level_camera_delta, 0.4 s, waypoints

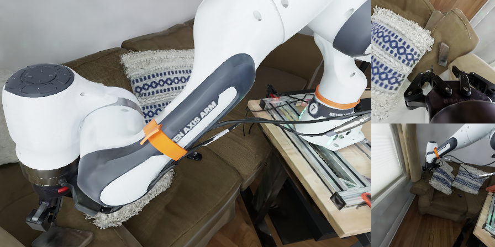R -276 451 225, -30 95 1, -12 -3 -99, 64. Camera 844, 0 66 75, 100 0 0

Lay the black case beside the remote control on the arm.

R621544621501507490507
